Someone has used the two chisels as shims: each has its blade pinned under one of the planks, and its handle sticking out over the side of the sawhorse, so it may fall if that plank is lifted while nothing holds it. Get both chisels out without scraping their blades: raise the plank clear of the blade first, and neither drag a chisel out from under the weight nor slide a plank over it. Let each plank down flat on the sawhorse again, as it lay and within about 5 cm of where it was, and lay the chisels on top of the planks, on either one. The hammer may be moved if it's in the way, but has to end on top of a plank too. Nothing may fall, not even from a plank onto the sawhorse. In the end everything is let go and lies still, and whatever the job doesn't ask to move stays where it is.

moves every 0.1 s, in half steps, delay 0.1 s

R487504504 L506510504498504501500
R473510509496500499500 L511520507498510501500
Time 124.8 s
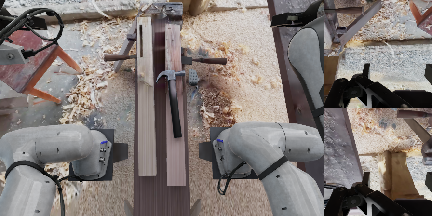C578 R596629343499588548400498502089e580583194 L401626340498588548400499498089e419584191

R447520518494500500500 L524538515494518500500
R425528527492500501500 L533554523494526500500
R429526528492500501500 L532548525495524497500
R425526534492500501500 L536554530493526498500
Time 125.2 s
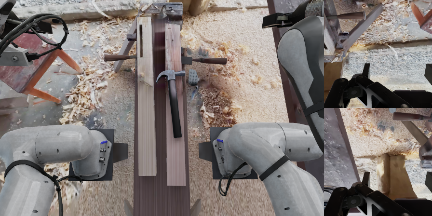C578 R588632344500590544400499501089e581581196 L404632341501589545400498506089e416582193

R422526539492500503500 L538556531493528498500
R415526541492500503500 L543562534493532498500
R434516537494500502500 L533548529495524497500
R431516538494502502500 L535550528493526498500
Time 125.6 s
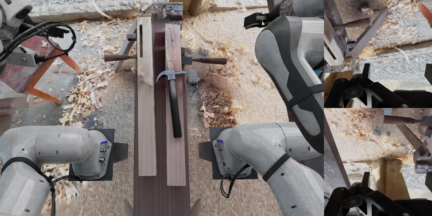C578 R579636347499591541400499500089e582576200 L408639344505591541401498517089e412578197

R426518542492502503500 L536552530494528500500
R414522544492500503500 L541558533494532500500
R431516538492500503500 L535546528496524499500
R427518539492500503500 L535550528493524498500
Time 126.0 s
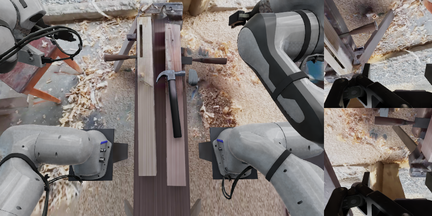C578 R569640350499593538400499500089e582571207 L412647346509592537404498529089e408573204

R421520541492502503500 L537554530494526500500
R410524545492500503500 L541560533494530500500
R426518538494500502500 L533546529496524499500
R425520540492500503500 L533548529494524500500
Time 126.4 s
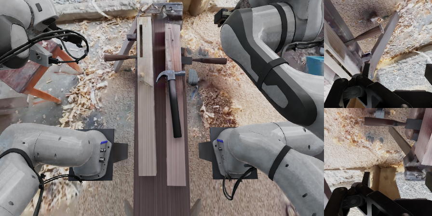C578 R558644355500594533400500499089e580565217 L417656349512594532409498542089e405567213

R421522541492502503500 L534550531494526500500
R409524543491502503500 L539554535494530500500
R424518538492502503500 L532542532494524500500
R420522539492500503500 L530544534494524500500
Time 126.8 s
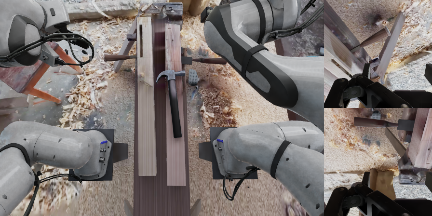C578 R549647358500596530400501499089e579562225 L421663351515595527414498551089e403564221

R417522541493500504500 L531546536494526502500
R407526544491500503500 L534552537492530503500
R425520536493500504500 L526540533494522502500
R422522539492500503500 L526542533495524504500
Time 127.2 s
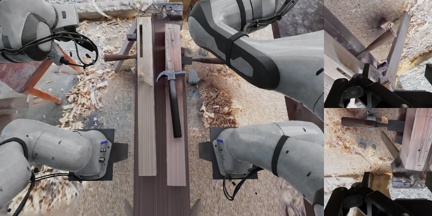C578 R539651361500597525400500498089e576559235 L425670353516596522421499562089e402560231

R419524540492502503500 L526544533495526504500
R409526543492502501500 L529550535495530504500
R429520539494500500500 L523540530496522501500
R427522541494500500500 L521542531495522504500
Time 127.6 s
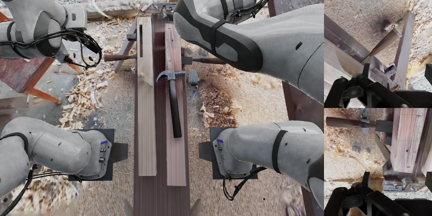C578 R526655365499598521400499498089e574557247 L429677356516597517430499572089e404558242

R426524542491500499500 L521544531496526506500
R415526543491500499500 L525550532496530506500
R434520535493502498500 L520538529497522503500
R432524536491502499500 L518542530497522505500
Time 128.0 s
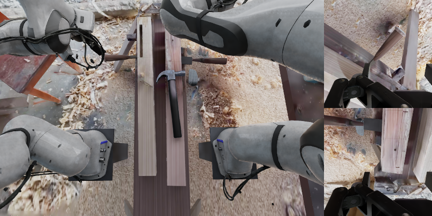C578 R517658368498598518400499497089e572557257 L432683357516598513439500579089e406557251

R430528536491502499500 L518544530496526506500
R420530538489500498500 L520548529496530508500
R412538540489500498500 L521552531496532508500
R410544541489500498500 L521554531496532508500
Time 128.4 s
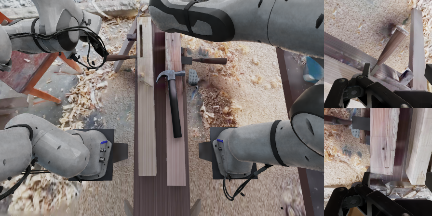C578 R506663373499599513400499497089e570559271 L434690359514599508451500587089e411557260

R412546540489502498500 L518554530496532508500
R414552540489502498500 L518554528497534509500
R416556539489502499500 L516554528497534509500
R422554539489500499500 L515550527499532509500
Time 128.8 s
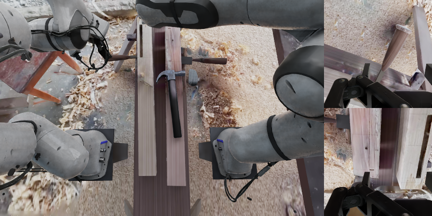C578 R494671376499600508400499496089e567564285 L436697360510599503465501594089e417558269

R428560537491500499500 L515552527499534509500
R434560535493502498500 L515550525499534511500
R441558532493502498500 L516546522499532509500
R458542527495502497500 L515534520500524506500
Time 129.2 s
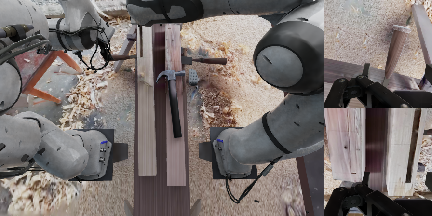C578 R486679379498600504400498496089e563569295 L437703362506600501479501598089e422560276

R468536524 L513528519502520506500
R478530522 L510522518501518504500
R481526519 L510520516501516504500
R484524516501502496500 L509518514501516504500
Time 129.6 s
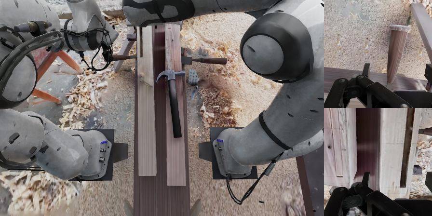C578 R481686381498600502400498496089e560575302 L438708363503600499489501599089e426562280

R486520515 L509516514501514504500
R486516515 L509514514501512504500
R488514515 L507512515501512504500
R490514514501502497500 L506512513501512504500
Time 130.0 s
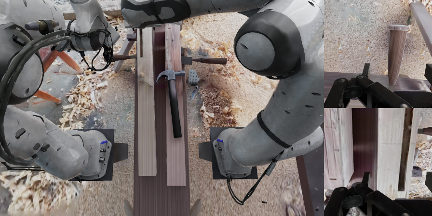C578 R479690382499600501400499495089e559577305 L439710363502600499493501600089e427562282

R490514514 L506512513503512503500
R492510515 L506510513503510503500
R494504515 L506506511503508501500
R496500512 L504504511501506502500
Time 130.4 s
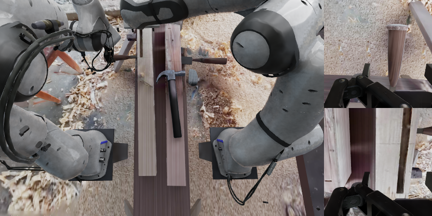C578 R478692382499600500400499495089e558579306 L439711363501600499496501600089e428563283

R498498511 L504502511
R499496511 L504500511
R499496511 L503500509
R501496510 L503500509
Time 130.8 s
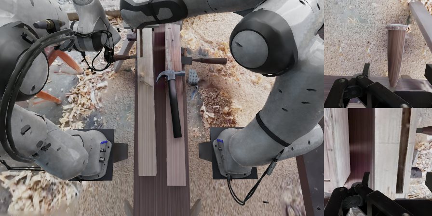C578 R477692383498600500400498496089e558579306 L439712364501600499497501600089e429563284

R501496510 L503500509
R501498508 L503500509
R501498508 L503500508
R501498508 L503500508
R501496508 L504500507
R501496508 L504502505
R499496509 L504502505
R500498506 L503500503
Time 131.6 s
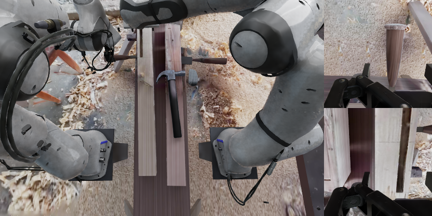C578 R477692383499600501400499496089e557579306 L439712364501600499497501600089e429563284

R500498506 L502500506
R500498506 L502500506
R500498506 L502500506
R500498506 L501500504
R500498506 L501500504
R500498506
R499498504
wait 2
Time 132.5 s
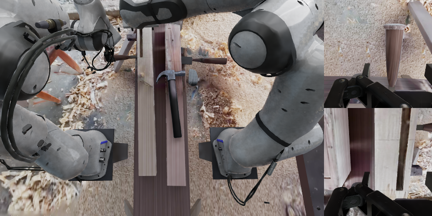C578 R477692384499600502400499496089e557579306 L439712365500600500498500600089e429563284

hold
hold
hold
hold
R502516499 L504510499500502500486
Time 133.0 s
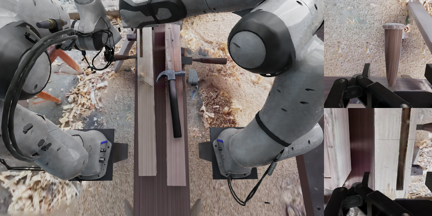C578 R477692384500600502400500496089e557580306 L439712365500600500499500600089e429564284

R502532499 L506520500500502500486
R502546499 L508534499500502500477
R500554500 L509544503502502499487
R496542501 L506536506501500497488
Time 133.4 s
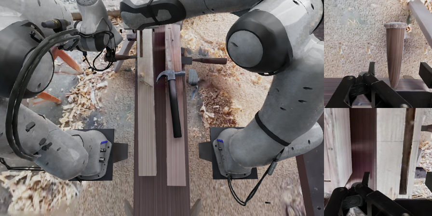C578 R478696383501600501400501496089e556581308 L441715364499600499501501600065e431565286

R494538502 L503536508
R494532502 L499532509
R494528502 L499528509
R494522502 L498522507
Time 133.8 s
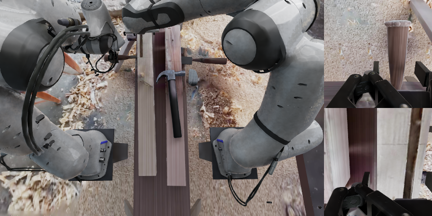C578 R478701383501600500400501496089e555583309 L441719364499600498502502600062e433567289

R496520501 L500520506
R496520501 L500518506
R496520501 L500518506
R496522501 L500518506
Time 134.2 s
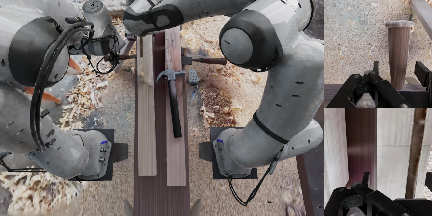C578 R478705384501600500400501496089e555585311 L441722364499600498502502600062e434568292

R496518501 L498516507
R496512501 L498512507
R496506501 L498506507
R496502501 L498504507
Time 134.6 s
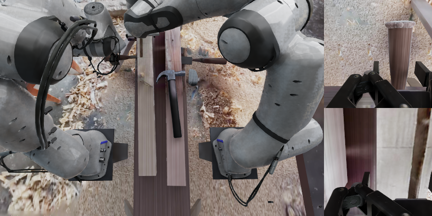C578 R478707384501600500400501496089e554586311 L441724364499600498502502600062e435569293

R496502501 L500500506
L500500506
L499500504
R501502496 L499500504
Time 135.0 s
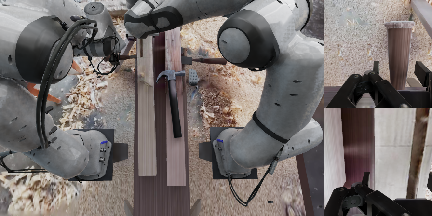C578 R478707384500600501400500496089e554586311 L441724364499600498502502600062e435570294

R501502496 L499500504
R503500497 L499500504
L499500504
R504498499
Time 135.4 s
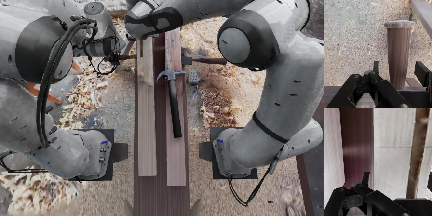C578 R477707384500600501400500496089e554586311 L441724364500600498501502600062e435570294

R502496499
R502496499
R502496499
R502496499
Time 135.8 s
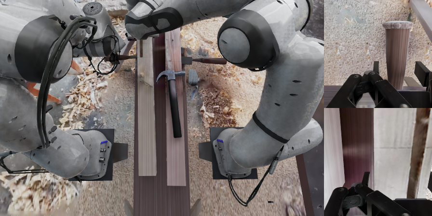C578 R477708384500600501400500496089e554586311 L441724365500600499500501600062e435570294

R502496499
R502496499
R502496499
R502496499
R504496499
R504496499
R504496499
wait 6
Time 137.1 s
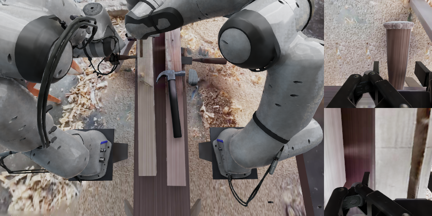C578 R478707384500600502400500496089e554585311 L441724365500600499500501600062e435570294

hold
R500500500498500501460 L500500500502500499460
R500500500498500501460 L500500500500500500460
R500500500498500501460 L499500498500500500460
R500500500498500501460 L501498497500500500460
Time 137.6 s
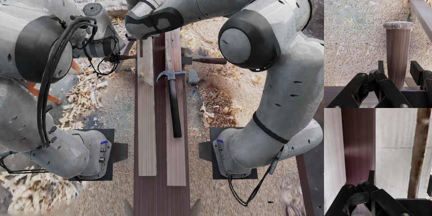C578 R478707384500600502400500496071e554585311 L441725365500600500500500600044e435570294

R498500501498500501460 L501498497500500500462
R498502501498500501460 L502498499500500500471
R498500501498500501460 L502498499500500500471
R498500501 L502498499500500500471
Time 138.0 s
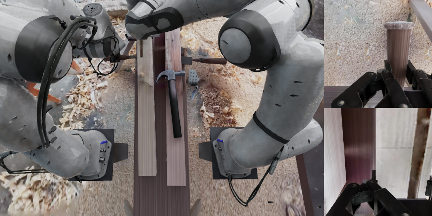C578 R478707384500600502400500496066e554585311 L441725365500600500500500600029e435570294

R498500501
R498500501
R498500501
R498500501
R496478506500500500490
R492458509503500501490
R493456511
R491440511
R491428511507500502490
R491418511507500502490
R491412511509500501490
R491408510509500501490
R493408511509500501490
R493410511511502502490
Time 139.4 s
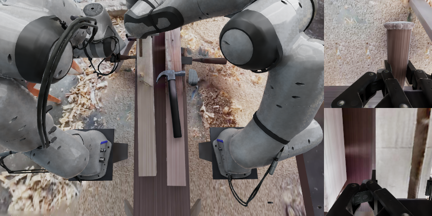C578 R477704383500600503400500496066e555583309 L441725365500600500501500600029e435570294

R493414511511502502490 L498496501
R493414511511502502490 L498496501
R494420513511502502490
R494426513509502503490
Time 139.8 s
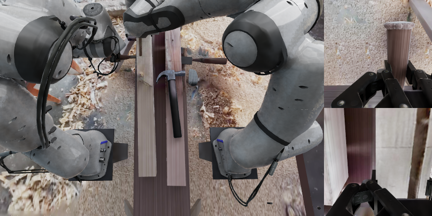C578 R478700383500600504400500496066e555582308 L441724365501600500501500600029e435570294

R492432513509500501490
R492436515509500501490
R492438515509500501490
R492438515509500501490
R492438515509500501490
R492438515509500501490
R492438515509500501490
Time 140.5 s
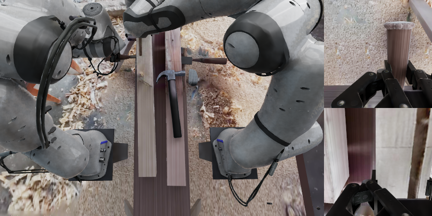C578 R478699383500600504400500496066e556580306 L441724365501600500500500600029e434569293

R492442515507500502490
R494454513507502502490
R497474509
R497492505
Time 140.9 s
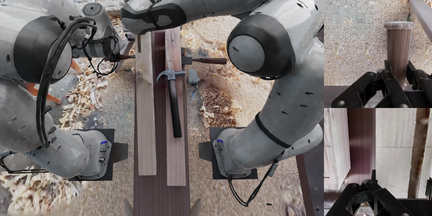C578 R477692384500600508400500496066e556578304 L441724365500600500500500600029e434569293

R497502503
R497504503
R497504503
R497504503 L485498499
R497504503 L470494499
R497504503 L442494498
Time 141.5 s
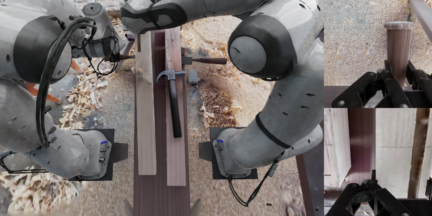C578 R477691384500600508400500496066e556578304 L440724365500600500500500600029e434569293

R497504503 L421494497
R497504503 L404496497
R495504504 L395496495
R494504502 L423498498502506499490
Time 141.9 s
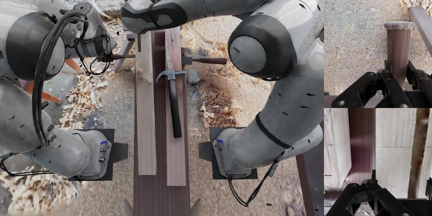C578 R477692384500600508400500496066e556578304 L428724364500600499498501600029e430568293

R494502502 L434488497502498499490
R492502503 L441480499502490499490
R492502503 L456464500502478499490
R492502503 L470450499501466497490
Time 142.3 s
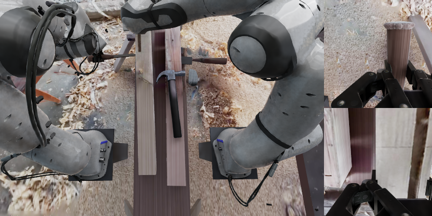C578 R478692384500600508400500496066e556578304 L419722364499600499494501600029e427567293

R494514500499500503490 L487440500501456497490
R496528499496500501490 L502434499501452497490
R495542497494500502490 L508434497502450499490
R494552494492500503490 L508434497502448499490
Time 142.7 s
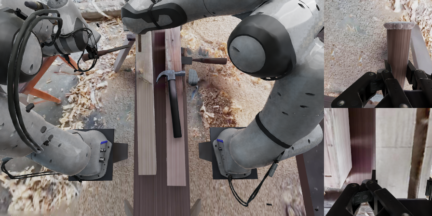C578 R478693385500600508400500497066e556578304 L416714364500600499473501596029e423564287

R492556490492500501490 L505436496502448499490
R491558486490498501490 L503436497501448497490
R487558481490498501490 L504436499501448497490
R486560477489498499490 L504436501502448499490
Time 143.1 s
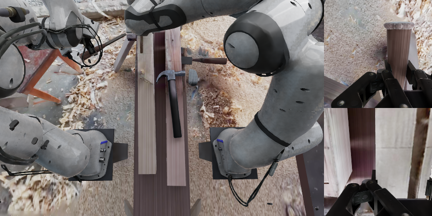C578 R479699386500600506400500498066e555581307 L416705364500600499448501585029e420561279

R485554475489496499490 L504436501502448499490
R485550475489496499490 L505434503502448499490
R486540477491496499490 L504436505504450499490
R487532479491496499490 L502442506504456499490
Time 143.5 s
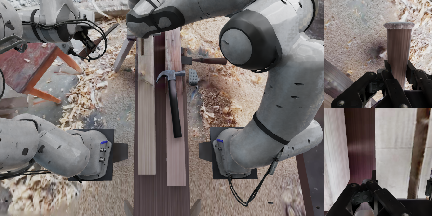C578 R479706385500600503400500499066e555584310 L416696363500600499427500568029e415558271

R487524479494494500490 L501452508502464499490
R487522479494494500490 L499460509502470499490
R486522477496494499490 L498466511502474499490
R486522477496494499490 L496472514503480501490
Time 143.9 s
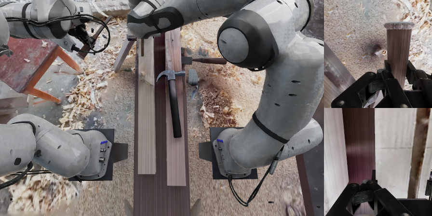C578 R479708385500600502400500499066e554586311 L417690362501600499416501554029e412557266

R486526477496494499490 L496478514503488501490
R486528477496494499490 L496484514503494501490
R486532477496494499490 L497490516
R486538477496494499490 L497492516
